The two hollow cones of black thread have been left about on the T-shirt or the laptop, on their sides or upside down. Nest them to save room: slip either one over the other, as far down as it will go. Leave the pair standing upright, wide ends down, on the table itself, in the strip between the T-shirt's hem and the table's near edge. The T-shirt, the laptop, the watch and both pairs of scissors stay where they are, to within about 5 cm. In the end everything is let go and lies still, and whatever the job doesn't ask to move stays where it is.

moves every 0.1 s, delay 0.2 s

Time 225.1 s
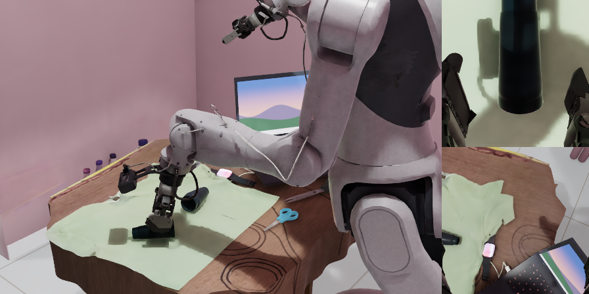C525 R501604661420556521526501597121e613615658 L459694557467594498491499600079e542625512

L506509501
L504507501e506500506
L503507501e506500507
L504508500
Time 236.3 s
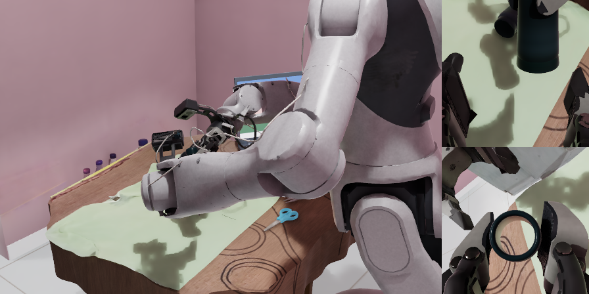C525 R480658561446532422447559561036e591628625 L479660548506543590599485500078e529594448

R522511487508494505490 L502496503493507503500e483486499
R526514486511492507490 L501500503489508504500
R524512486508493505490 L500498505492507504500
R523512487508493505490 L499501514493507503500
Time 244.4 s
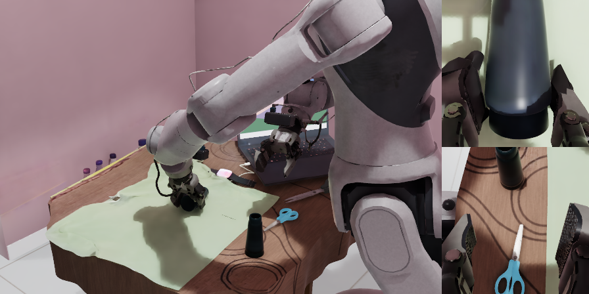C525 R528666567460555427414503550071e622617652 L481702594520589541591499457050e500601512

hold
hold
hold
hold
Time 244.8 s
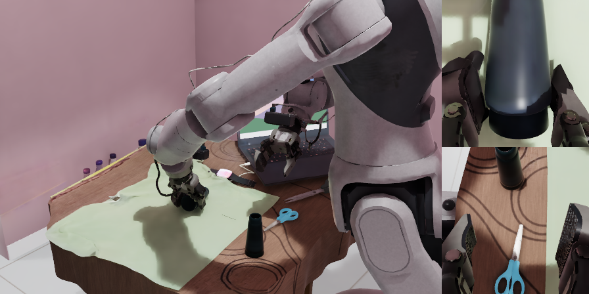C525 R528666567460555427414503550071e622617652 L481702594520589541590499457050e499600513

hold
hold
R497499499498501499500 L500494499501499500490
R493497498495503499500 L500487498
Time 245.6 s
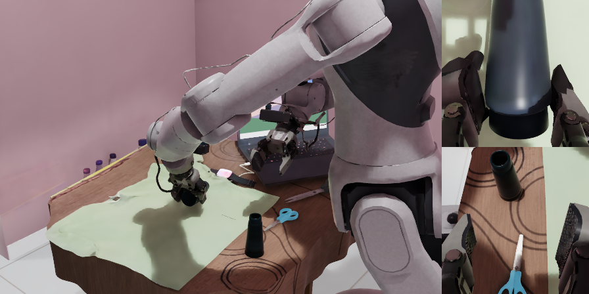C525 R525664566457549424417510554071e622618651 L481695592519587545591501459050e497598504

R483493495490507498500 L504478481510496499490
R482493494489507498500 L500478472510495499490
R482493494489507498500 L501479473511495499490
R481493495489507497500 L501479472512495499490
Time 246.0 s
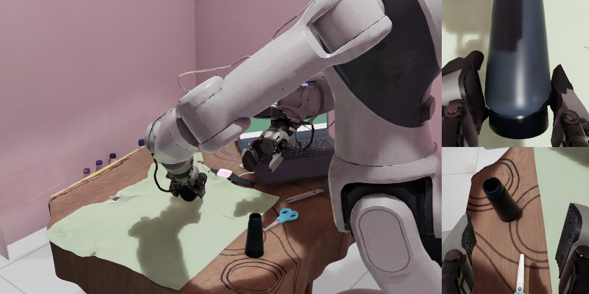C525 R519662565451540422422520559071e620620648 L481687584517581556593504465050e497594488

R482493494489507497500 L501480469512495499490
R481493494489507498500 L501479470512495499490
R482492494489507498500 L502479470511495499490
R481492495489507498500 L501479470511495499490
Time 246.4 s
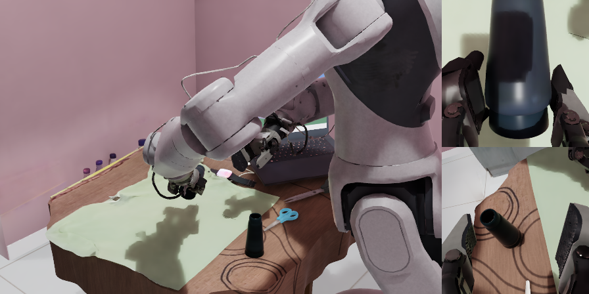C525 R511659563445529422429532562071e618623643 L481678573514569571596508473050e500589470

R481493494488507498500 L501480470511495499490
R482493494488507497500 L501480469511494499490e519487472
R482493494489507497500 L502480469512494499490e519487475
R489495496494504499500 L501489481507497500490
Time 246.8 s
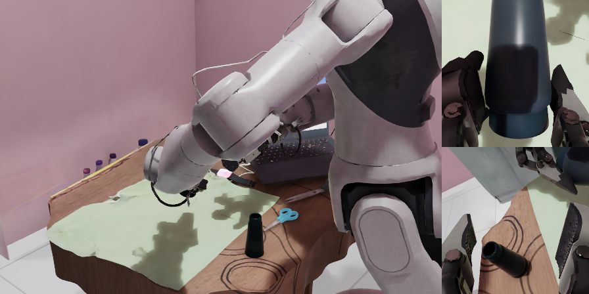C525 R504655561438518424436545563071e616626637 L481669561510556583598510482050e506583458

R488495496493505498500 L501492484505498500490
R485494496490506498500 L501486485507497500490
R485494495491506498500 L500489480506496499490
R489496496493504498500 L501491487505498499490
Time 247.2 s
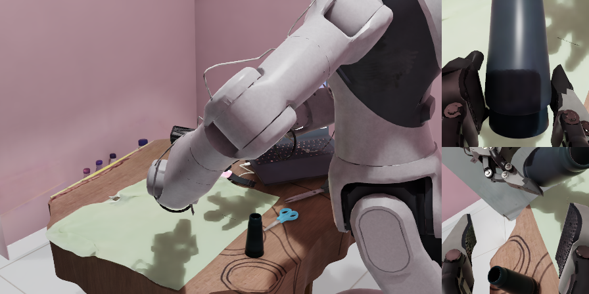C525 R498653560432511427443554562071e615628633 L481662553505545589599512488050e511579451

R490495496493504499500 L500495491503498500490
R489496497494504499500 L500496492502499500490
R491496496494504499500 L501497494502499499490
R492496497495503499500 L501498495
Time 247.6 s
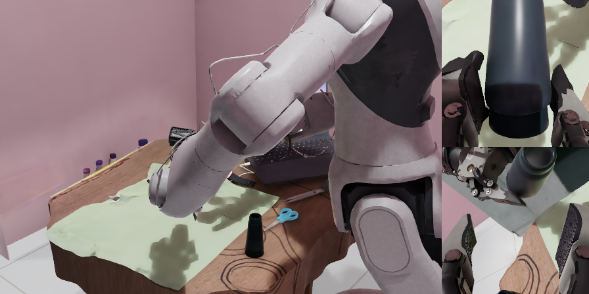C525 R494651559428505431448561559071e613629628 L481659548502539592599512493050e513575448

R494498498496502499500 L501498495502499500490
R495499499 L501498497
R495498499498502500500 L502501498
R494496499497502499500
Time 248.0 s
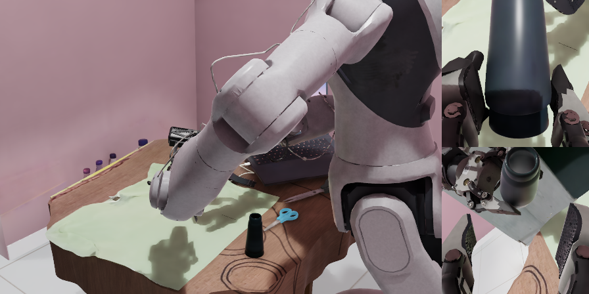C525 R491650558425502433451566557071e612630625 L481657546501536593599512494050e514574447

R493497498496502499500
R496499498497502500500
R498499499
hold
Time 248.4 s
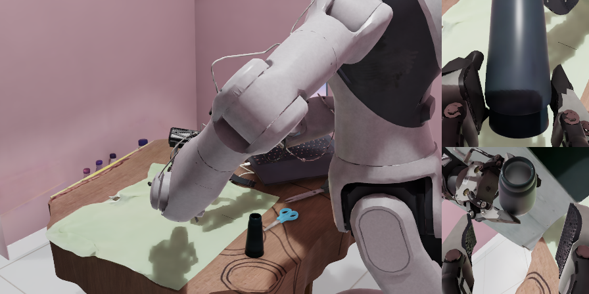C525 R489650558424500435453568556071e611630623 L481657546501536593599512494050e514574447

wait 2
R494499495
R488499490500499499500
R484498485
R483497485
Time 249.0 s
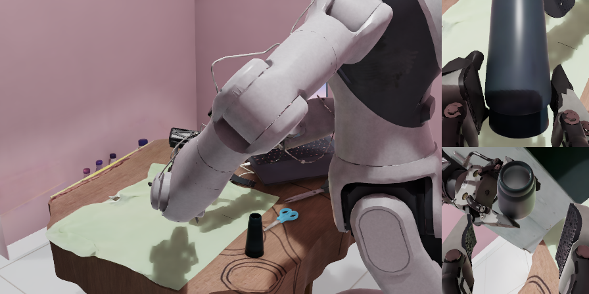C525 R487650557423500436453569555071e610631622 L481657546501536593599511494050e514574447

R486498486499499500500
R488498489
R490498491
R494498494
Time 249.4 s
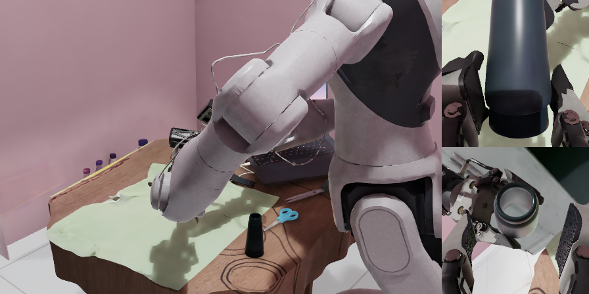C525 R482650552424500435453570554071e604631618 L481657546501536593599511494050e514574447

R495498495
R495499496500499500500
R495499495
R495499495
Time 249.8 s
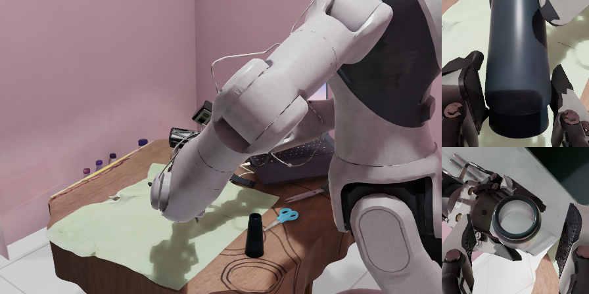C525 R479649549424500435453570554071e601631617 L481657546501536593599511494050e514574447

R496499494
R495498495
R497499497500499500460
R498499499500499500460
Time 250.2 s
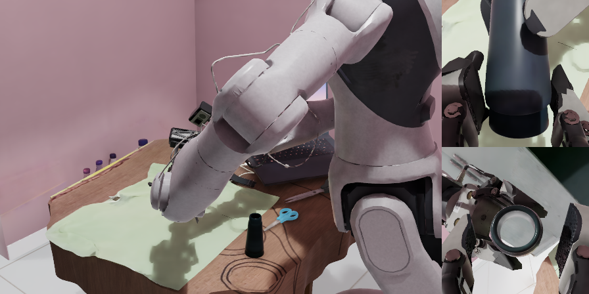C525 R477649548425500434453570554071e599631616 L481657546501536593599512494050e514574447

R499499499500500500460
R500499499500500500478
R500499500500500500478
R500500500500500500478
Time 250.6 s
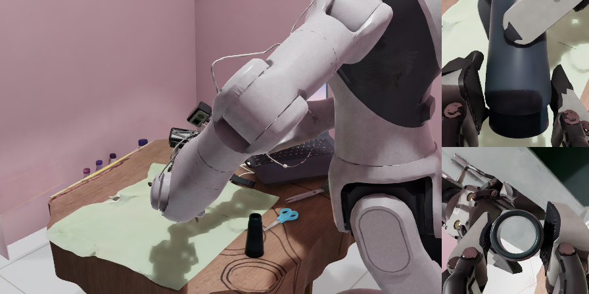C525 R477649547425500434453570553041e598631615 L481657546501536593599512494050e514574447

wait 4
L500500501500500499529
L500500501500500499529
L500500500500500500522
L499500500500500500505
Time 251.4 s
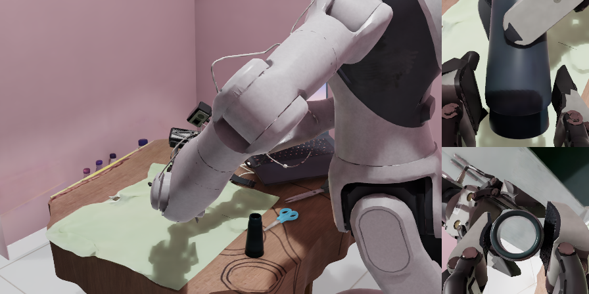C525 R477649547425500434453570553041e598631615 L481657546501536593599511494065e514574447

hold
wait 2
R500500501 L500497491
R501500502 L500493482
R504500503501499500490 L501490471
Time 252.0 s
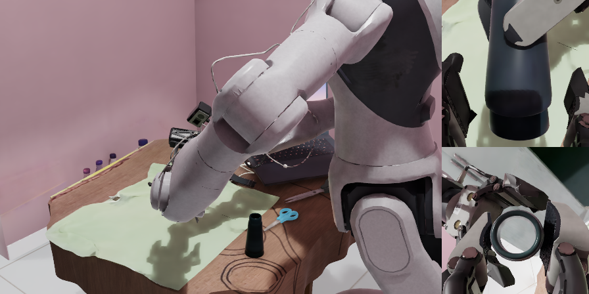C525 R477649547425500434453570553041e598631615 L481657546501536593599511494078e514574446

R507500503 L502488467
R505501502 L502493478
R509502501505498501490 L502495483
R514502500508495502490 L504493482
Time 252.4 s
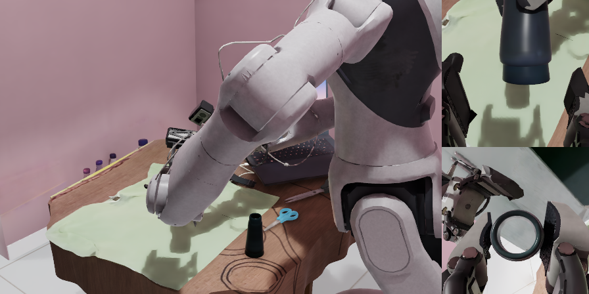C525 R478649548426500433452570553041e599631617 L480653535501536593599512495078e516568443

R520503497511493503490 L501496486
R522504495514491503490 L501500495
R523504493516490503490
R523503494516491504490
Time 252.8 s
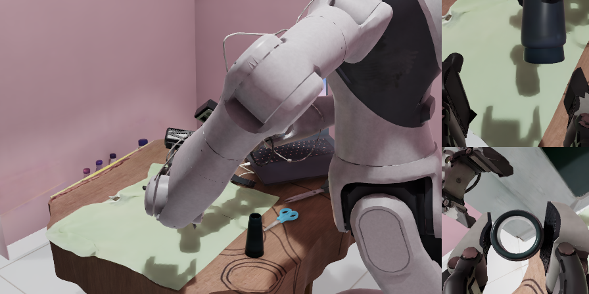C525 R484650547431507428446561558041e601631621 L481651530501536593599511495078e518564442

R523502494516490505490
R523503494516490505490
R522502494516490504490
R523502493516490504490
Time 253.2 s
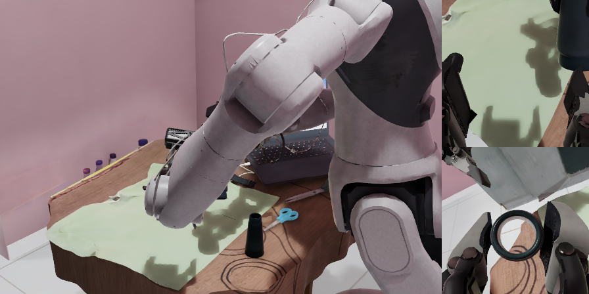C525 R494652544441522423435543562041e603630627 L481651530501536593599511495078e518564442

R522502494516490505490
R522503494516490504490
R522502494516491504490
R522501493515490505490
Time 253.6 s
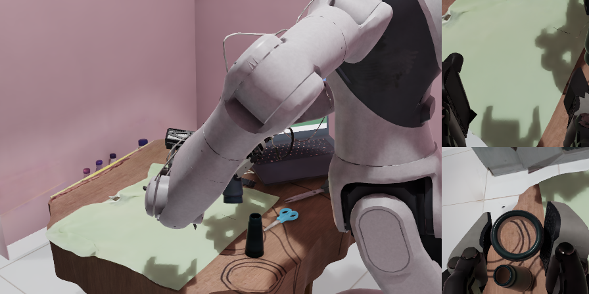C525 R503654541451538422424525560041e602628632 L481651530501536593599511494078e518564442

R521502493514491504490
R517503495512493503490
R513502496509494503490
R509504497507495502490
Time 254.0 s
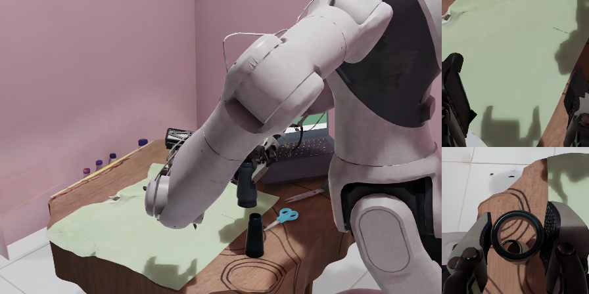C525 R512656539458553426416508554041e600627634 L481651530501536593599511494078e518564442

R507505498505496501490
R506504498504497501490
R505503498504498501490
R503502498
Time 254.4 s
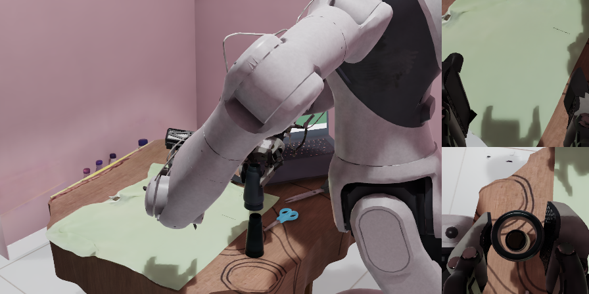C525 R516658538461559429413501548041e599627635 L481651530501536593599511494078e518564442

R502502498
R501504499501499501490
R502506499
R502504499
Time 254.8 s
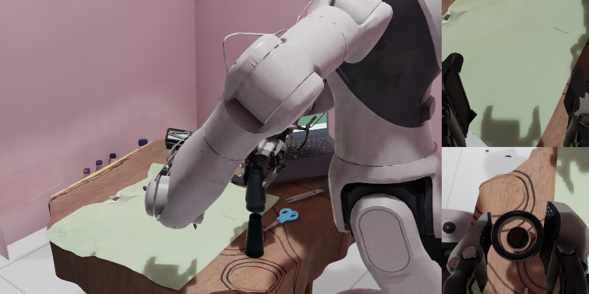C525 R517659537462561430412499547041e599627635 L481651530501536593599511494078e518564442

R501502500
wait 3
R501503500
R501506500
R501507500
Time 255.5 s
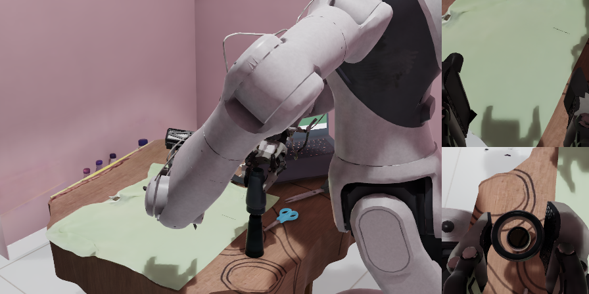C525 R517660537462561430411498547041e599627635 L481651530501536593599511494078e518564442

R501507500
R501506500
R501507500
R501505500
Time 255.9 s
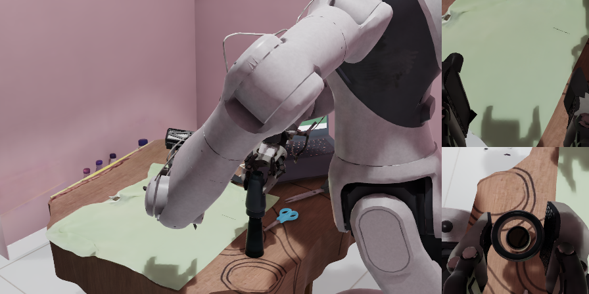C525 R517662537462561430411498547041e599627635 L481651530501536593599511494078e518564442

R501505500
R501505499
R501507500
R501507500
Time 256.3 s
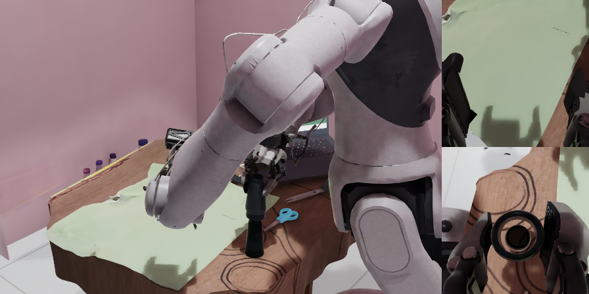C525 R517664537462561430412498547041e599627635 L481651530501536593599511494078e518564442

R501507500
R501506500
R501504499
R501505499
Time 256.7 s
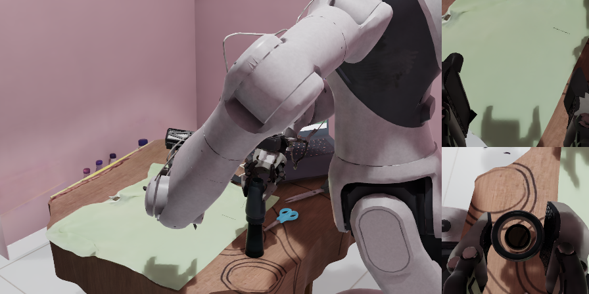C525 R517667537462561430411498547041e599627635 L481651530501536593599511494078e518564442

R501505499
R501506499
R501506499
R501506499
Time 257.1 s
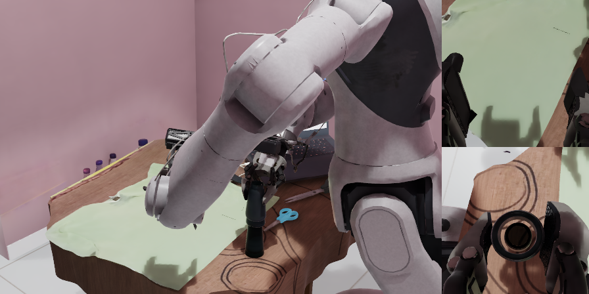C525 R517669537462561430412498547041e600627635 L481651530501536593599511494078e518564442

R500506499
R500504499
R501503499
R501504498
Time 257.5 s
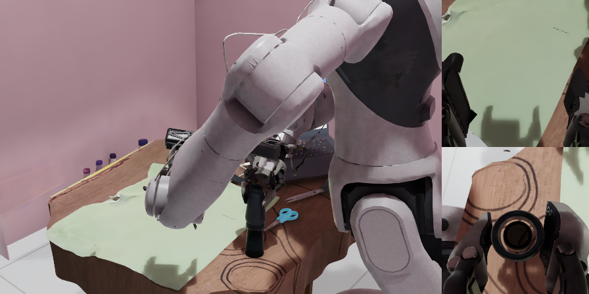C525 R517671538462561430412498547041e600627634 L481651530501536593599511494078e518564442

R501506499
R501506499
R500506499
R501506499
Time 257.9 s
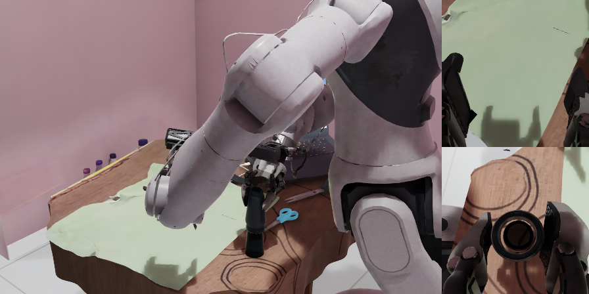C525 R517673538462561430412498547041e600627634 L481651530501536593599511494078e518564442

R501503498
R501503498
R500504499
R500506499
